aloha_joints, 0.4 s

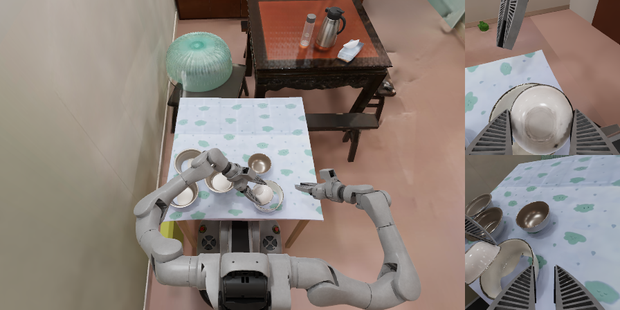R joints -118 -69 41 -118 78 -64 23, 443 -285 152, 45 53 -71, 45 -83 -33, 29. L joints 37 38 54 -107 -15 35 -71, 412 -100 130, -18 -68 -71, -96 29 -4, 93. Camera -130 21 1375, 52 1 -85, 1 -100 -1
[0.649, 0.657, 0.948, -1.874, -0.261, 0.614, -1.241, 0.78, -2.057, -1.204, 0.707, -2.053, 1.370, -1.119, 0.401, 0.24]

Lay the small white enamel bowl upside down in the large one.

[0.276, 0.344, 1.293, -1.585, -0.145, 0.669, -1.356, 0.72, -2.145, -1.169, 0.664, -2.156, 1.221, -0.988, 0.334, 0.25]
